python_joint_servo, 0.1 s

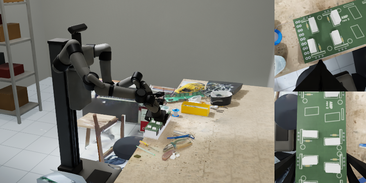R joints -46 23 -37 -61 -8 11 -76, 570 -117 57, -3 49 -87, 100 -1 -4, 82. L joints 1 -9 -23 -117 -39 88 -31, 518 37 58, 52 -19 -83, -33 -94 1, 0. Camera 1003 -1653 833, -32 88 -34, 94 34 0
right.servo_j([-0.797, 0.407, -0.640, -1.069, -0.132, 0.189, -1.321])
right.gripper.move(0.082)
left.servo_j([0.019, -0.162, -0.394, -2.047, -0.688, 1.543, -0.547])
left.gripper.move(0.000)

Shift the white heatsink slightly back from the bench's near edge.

right.servo_j([-0.822, 0.337, -0.575, -0.978, -0.188, 0.057, -1.386])
right.gripper.move(0.060)
left.servo_j([0.070, -0.206, -0.409, -2.065, -0.716, 1.547, -0.496])
